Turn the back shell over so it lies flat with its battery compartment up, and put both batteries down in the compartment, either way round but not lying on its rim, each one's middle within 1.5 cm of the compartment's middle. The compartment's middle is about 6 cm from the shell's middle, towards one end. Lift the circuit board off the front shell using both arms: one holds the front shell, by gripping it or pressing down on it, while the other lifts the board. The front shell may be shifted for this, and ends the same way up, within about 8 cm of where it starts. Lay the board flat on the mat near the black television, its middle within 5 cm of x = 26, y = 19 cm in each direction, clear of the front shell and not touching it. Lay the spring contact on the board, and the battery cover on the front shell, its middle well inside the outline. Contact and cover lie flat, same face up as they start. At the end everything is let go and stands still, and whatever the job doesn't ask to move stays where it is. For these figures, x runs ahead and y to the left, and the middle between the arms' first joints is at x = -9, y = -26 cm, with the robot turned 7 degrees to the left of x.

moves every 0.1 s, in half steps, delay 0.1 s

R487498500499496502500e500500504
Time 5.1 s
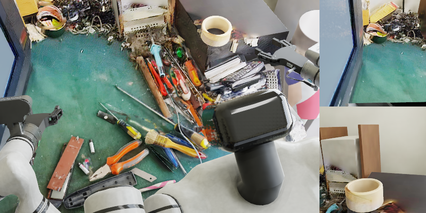C556 R580700433444527578582501558062e612691319 L430701377493558581599496511062e466689287

R446496499498488504500e499502515
R391492497498476508500e498502530
R338486485497464510500e494502546
R306480466494456511500e492500559
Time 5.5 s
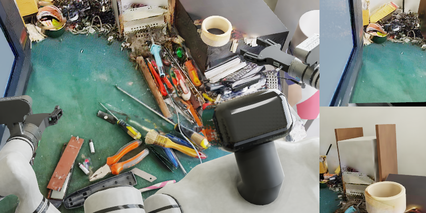C556 R560699432432526568572506570062e612691325 L430701377493558581599496511062e466689287

R281478439494446508500e487498572
R270482409495440502500e481492580
R270486375496436495500e473488585
R289498346497434489500e468482587
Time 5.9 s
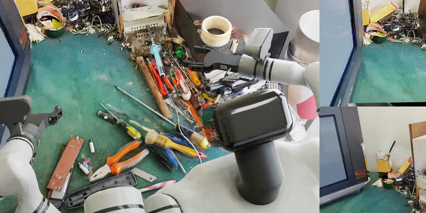C556 R513697413409527532537512592062e608689339 L430701377493558581599496511062e466689287

R319514328498436483500e462474589
R356530318503438477500e456468583
R395548321509442471500e453464577
R431564335512448468500e450460569
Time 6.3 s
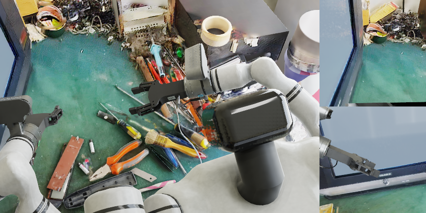C556 R482703375410543491494510599062e600683355 L430701377493558581599496511062e466689287

R463572359517454468500e451458560
R488572390518462469500e453458550
R503568420518470474500e458460541
R511560445517478477500e465466532
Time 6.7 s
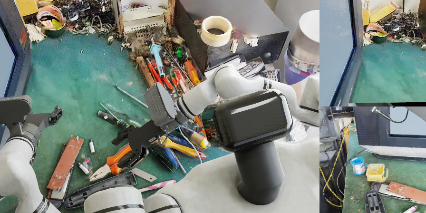C556 R478719349427563473467503594062e591676366 L430701377493558581599496511062e466689287

R512546468514484482500e473474522
R507524486509490491500e485484512
R504510497e495494506
hold
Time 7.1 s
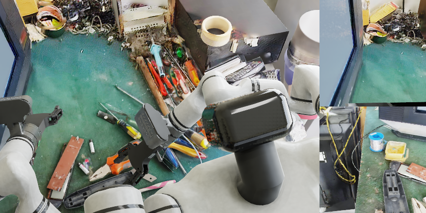C556 R479725345435570472460500592062e586672369 L430701377493558581599496511062e466689287

hold
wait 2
R486506493500500500494
R471510487500500500494
R452514475
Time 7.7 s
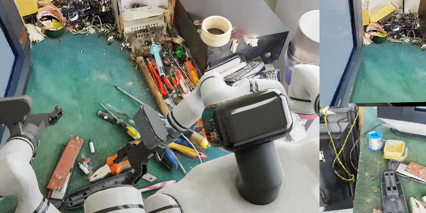C556 R477726345435571472461500592057e583671369 L430701377493558581599496511062e466689287

R439518470e438480497
R435518464e432474496
R457508478
R463510476500496500500
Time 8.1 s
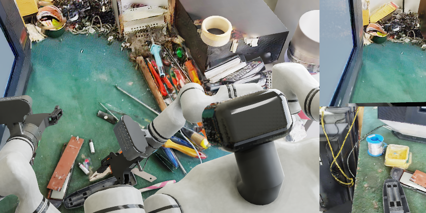C556 R466730340435571472461500592057e573669367 L430701377493558581599496511062e466689287

R459518479
R458514473e454478489
R466512475e460474495
R481504488
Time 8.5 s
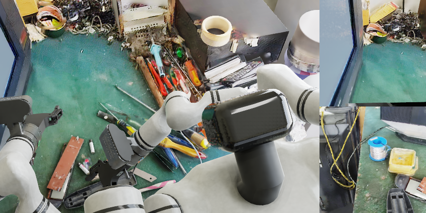C556 R458734337436571472460501592057e565667365 L430701377493558581599496511062e466689287

R489508492
R489516492
R488514489e482488495
R490510488e482484500
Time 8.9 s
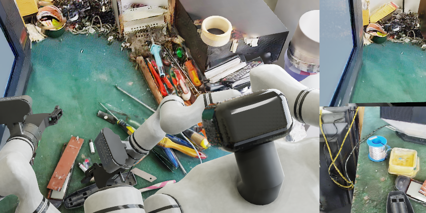C556 R456737335436571471460501592057e562665363 L430701377493558581599496511062e466689287

R491508495
R493506501
R495508493
R493510492
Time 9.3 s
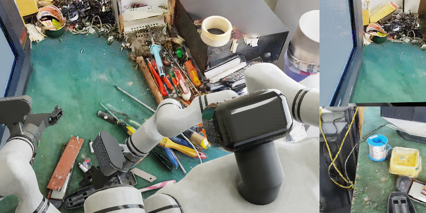C556 R455738335435571472460500592057e560663363 L430701377493558581599496511062e466689287

R497508494e489488499
R498502495e492488503
hold
hold
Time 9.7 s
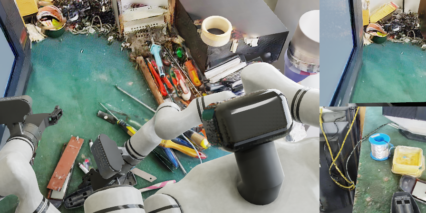C556 R455739334436571471460501592057e559663362 L430701377493558581599496511062e466689287

hold
hold
R500500500500498500477
R500500500500498500476
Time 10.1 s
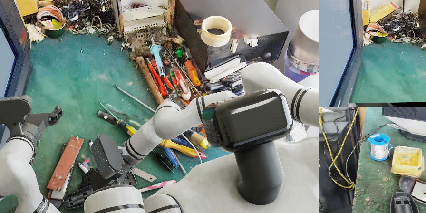C556 R454739335435571471459500591048e558663362 L430701377493558581599496511062e466689287

R501500498500500500485
R502502496500500500489
R501500498500500500489
R500500500500500500489
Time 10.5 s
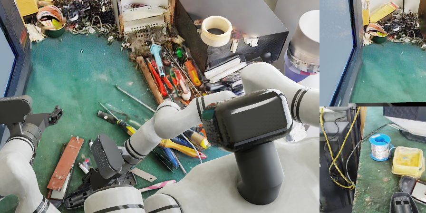C556 R454739334435571471459500591045e559662363 L430701377493558581599496511062e466689287

R500490500
R500482500
R509460509498498504490
R520442517496498507490
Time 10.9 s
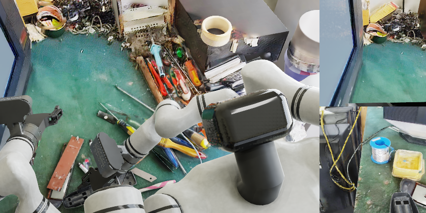C556 R455735333435570469457500591045e561661366 L430701377493558581599496511062e466689287

R533442536493500512490e559482556 Le489496478
R543452543493498517490e576496549 Le486496475
R541462542493500514490 L495500497
R540462539490500515490
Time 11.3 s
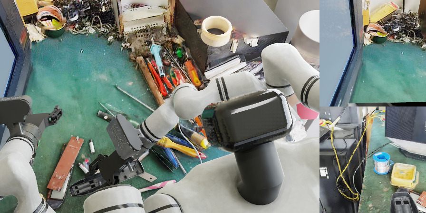C556 R463723340428560464455500589045e575661374 L430701377493558581599496511062e465689285

R545458535489498517490
R550460538487500516490
R531478523493500510490 Le489494478
R531478523493500510490 Le487494477
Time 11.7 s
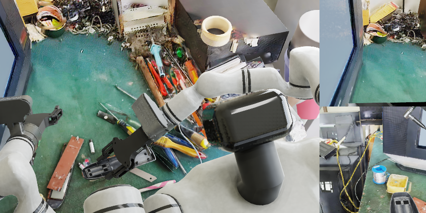C556 R470716346424551460455501589045e587665375 L431701378494558581599496511062e465688284

R541462526493496514490 L497500496
R547460536490498515490 L500500500
R546460533489498517490
R549460532489498517490
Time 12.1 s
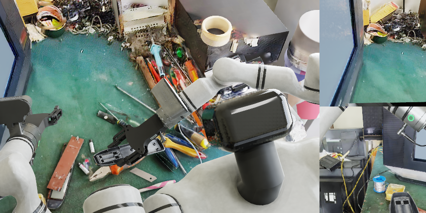C556 R479708351420539455451501587045e596668373 L430701377493558581599496511062e463688282

R549460535489496517490
R530478520494498508490 Le490494484
R530474520493498510490 Le490494484
R542462524492496516490
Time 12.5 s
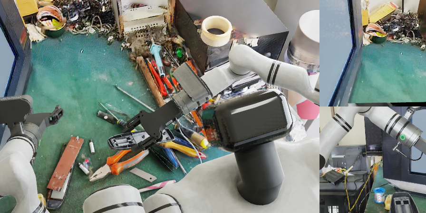C556 R486701356418528450448501586045e601670372 L430701377493558581599496511062e462687281

R545460535490498515490
R545460530490496515490 L510496498501504498500
R547456531491496518490 L518492496503508499500
R542462527492496516490 L517492493503508499500
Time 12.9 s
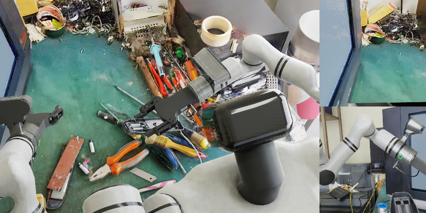C556 R496692363416514447447501585045e603670372 L432700377496557582600496508062e462687280

R530472520494498511490 L535482489505518498500
R522478514495498509490 L556468484511528497500
R512486507499498506490 L539478486506518497500
R504496502532496521490 L539482486505518496500
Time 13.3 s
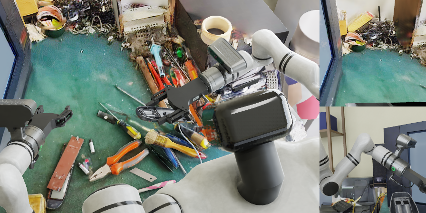C556 R501688367416507446446501584045e603670372 L440696375508553584600494494062e461686277

R498498499565494541490 L556472484509526496500
R499500497552496534490 L546476486508522497500
R500502496552494534490 L546476486506522497500
R501502498570494543490 L557470482509526496500
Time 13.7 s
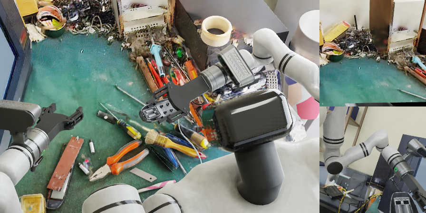C556 R501687367416507446452443567045e603671371 L452690372526547584596493474062e459685274

R499502497551496531490 L546476486506520497500
R501502498549496532490 L544478485506522497500e488490489
R501502498565494543490 L554472483509528496500
R499502497550494533490 L549476485506522497500
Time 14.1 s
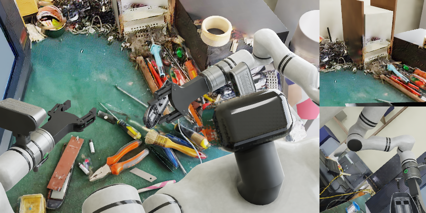C556 R501687367416507446469412537045e602672370 L461685369540541582591493459062e457684274

R499502497550496533490 L549476485506522497500
R499500497566494542490 L558470483509528496500
R501502498553496532490 L548474487506524497500
R501500498556496536490 L550476486506524497500
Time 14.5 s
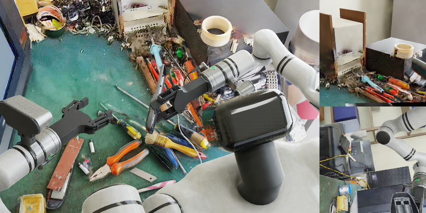C556 R501687367416507446493400498045e601673369 L471679366554536576583494444062e456683275

R499500497571494546490 L560474484509528496500
R499502497550494530490 L547480488506522497500
R498502499548494530490 L550486495506522497500
R498500499567494544490 L565486496509528496500
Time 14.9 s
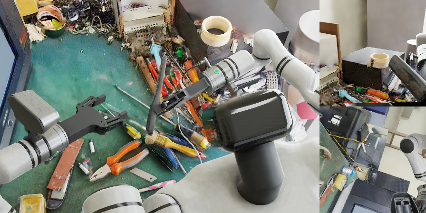C556 R501687367416507446522413455045e600674368 L481675364567531567572497430062e454683279

R499502497550496533490 L556488498507524495500
R501502498556496536490 L554492504505520496500
R501502498576494549490 L567494506506522497500
R499500497548496530490 L547496505505516496500
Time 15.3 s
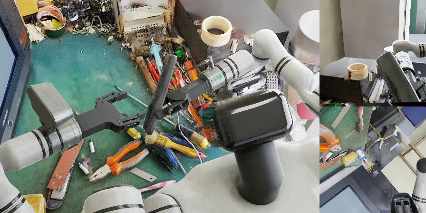C556 R501687367416507446547459422045e598675368 L495673364579525555557500418062e456684285

R499500497546496529490 L536504512502508496500
R500502500561494539490 L539508520
R501502498550494530490 L538506518
R499500497524498515490 L528506515
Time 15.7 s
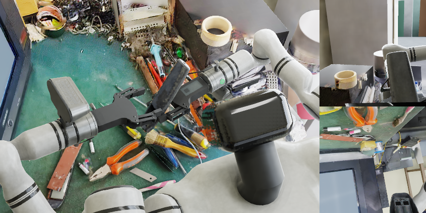C556 R501687367416507446554497416045e598675367 L501674367581524553555501416062e458685288

R498500499505500503490 L524506515
L520506513
L517504511
L516504508
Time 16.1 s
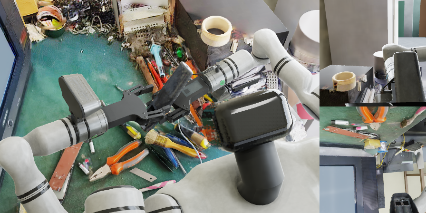C556 R501687366416507446554500416045e598675367 L505675369581524554555500417062e461686289

L511502506
L511502506e489496494
L512504507e489496492
L509504505
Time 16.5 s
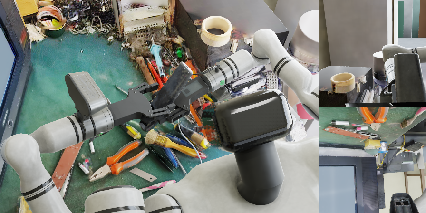C556 R501687367416507446554500416045e598675367 L507676371581523553555500416062e461687290

L507504504
L504502502
hold
hold
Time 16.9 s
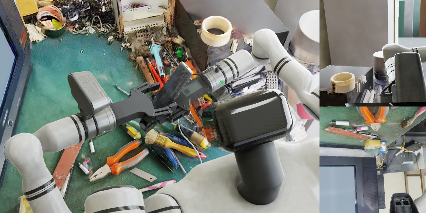C556 R501687367416507446554500416045e598675367 L508676371581524554555500417062e461687289

hold
L502502501498502499472
L500504500498502499472
L500502500500500500483
L500500500500500500490
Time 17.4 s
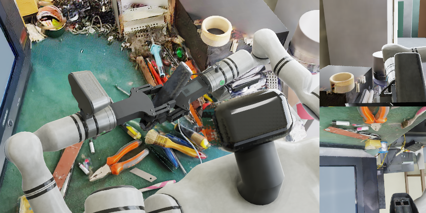C556 R501687367416507446554500416045e598675367 L508676371581524553555500416045e461687289

L500500500500500500490
L500502500500500500490
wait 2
R503500499499500502518
R503500499499500502518
R526498518500500500513 L488498493
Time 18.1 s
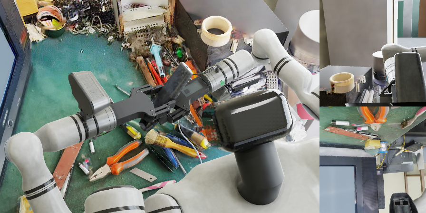C556 R501687366416507446554500416060e598674368 L508677371581524553554500416045e461686289

R549494535 L475494487
R544494532 L477494488
R545494530 L463506497494494503490
R554494535 L443516502490490506490e468482483
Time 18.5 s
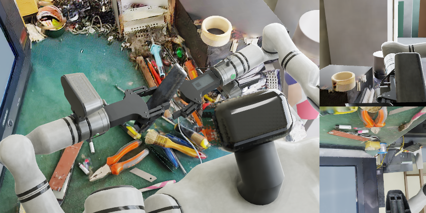C556 R510687372416507446554499416062e600671371 L503676370581525554556499417045e458685287

R543494529 L452514502493490505490
R517496511473502483500 L459522514490488506490
R504498502446504465500 L456534529485484508490
R500500500444504464500 L454536532485482510490
